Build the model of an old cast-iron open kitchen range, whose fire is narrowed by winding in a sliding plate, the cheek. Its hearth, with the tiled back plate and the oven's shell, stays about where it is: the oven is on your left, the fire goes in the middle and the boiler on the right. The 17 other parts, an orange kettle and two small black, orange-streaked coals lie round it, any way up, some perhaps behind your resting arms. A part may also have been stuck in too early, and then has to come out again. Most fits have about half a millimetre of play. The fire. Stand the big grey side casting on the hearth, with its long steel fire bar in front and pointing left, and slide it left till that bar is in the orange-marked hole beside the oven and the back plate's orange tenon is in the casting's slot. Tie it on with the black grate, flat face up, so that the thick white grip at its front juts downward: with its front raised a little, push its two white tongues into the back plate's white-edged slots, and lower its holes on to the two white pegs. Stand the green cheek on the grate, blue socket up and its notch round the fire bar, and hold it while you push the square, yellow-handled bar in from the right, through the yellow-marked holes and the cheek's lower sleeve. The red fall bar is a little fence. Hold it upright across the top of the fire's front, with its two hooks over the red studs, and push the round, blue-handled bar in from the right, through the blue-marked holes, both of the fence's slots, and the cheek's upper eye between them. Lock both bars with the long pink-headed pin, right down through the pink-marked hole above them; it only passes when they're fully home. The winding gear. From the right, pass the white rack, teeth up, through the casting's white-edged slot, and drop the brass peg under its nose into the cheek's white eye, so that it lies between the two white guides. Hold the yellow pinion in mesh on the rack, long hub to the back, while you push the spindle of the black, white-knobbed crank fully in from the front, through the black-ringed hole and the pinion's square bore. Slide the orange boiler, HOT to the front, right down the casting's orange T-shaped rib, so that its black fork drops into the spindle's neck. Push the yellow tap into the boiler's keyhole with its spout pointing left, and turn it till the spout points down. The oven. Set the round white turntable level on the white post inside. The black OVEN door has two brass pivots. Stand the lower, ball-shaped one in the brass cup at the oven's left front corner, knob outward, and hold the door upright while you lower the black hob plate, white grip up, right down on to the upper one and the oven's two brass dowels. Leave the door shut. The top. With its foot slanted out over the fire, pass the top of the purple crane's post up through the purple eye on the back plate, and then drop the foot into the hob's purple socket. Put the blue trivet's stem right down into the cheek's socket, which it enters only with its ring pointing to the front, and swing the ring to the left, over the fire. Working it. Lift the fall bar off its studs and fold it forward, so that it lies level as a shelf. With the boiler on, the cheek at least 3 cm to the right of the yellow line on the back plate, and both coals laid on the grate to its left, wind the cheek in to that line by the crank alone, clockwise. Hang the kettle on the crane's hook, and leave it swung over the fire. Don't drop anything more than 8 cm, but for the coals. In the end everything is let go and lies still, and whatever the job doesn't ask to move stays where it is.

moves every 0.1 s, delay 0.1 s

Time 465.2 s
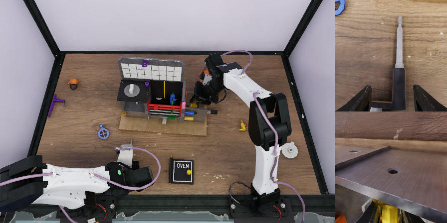C559 R528726392454589507588546491019 L463739332498575566600499504043

L506512507497503499500
L506510504497503499500
L507509502497503498500
L507509502497503498500
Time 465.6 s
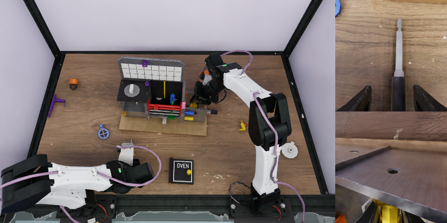C559 R528726392454589507588546491019 L463741335497575566600500504043

L506511502497503498500
L505511502497503498500
L506510502497503498500
L507507501497503498500
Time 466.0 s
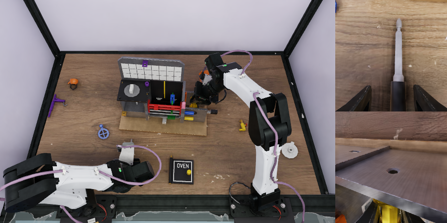C559 R528726392454589507588546491019 L463743336497575567600500504043

L507505499497502498500
L506504498497502498500
L505504497496502498500
L505504497496502498500
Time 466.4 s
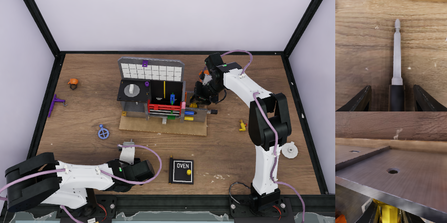C559 R528726392454589507588546491019 L463744337498574567600500503043

L505503497496502498500
L505503497497502498500
L505503497497502498500
L505503497497502498500
L505503497497502498500
L505503497497502498500
L505503497497502498500
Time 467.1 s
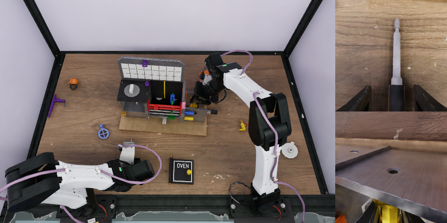C559 R528726392454589507588546491019 L464744337498575566600500503043

L504503498497502498500
L503502498
L501501499
hold
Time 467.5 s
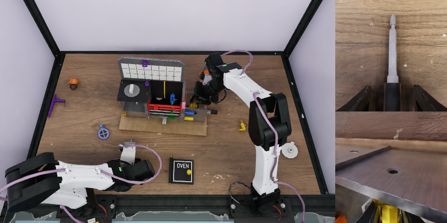C559 R528726392454589507588546491019 L465745336500576565600499502043

hold
hold
L500500500500500499460
L500500500500499499460
